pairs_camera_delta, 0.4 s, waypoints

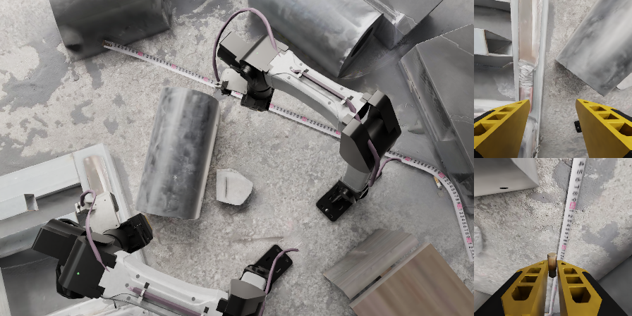R 54 -149 903, 2 17 98, 28 -95 16, 10. L -243 165 766, -6 -1 100, 89 -45 5, 61. Camera 981, 0 -13 -99

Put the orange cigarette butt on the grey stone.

R: position x=-20 y=+167 z=-20 rotation rx=+1.1 ry=-6.8 rz=+12.1 grip=-3 | L: position x=+0 y=+0 z=+0 grip=+1
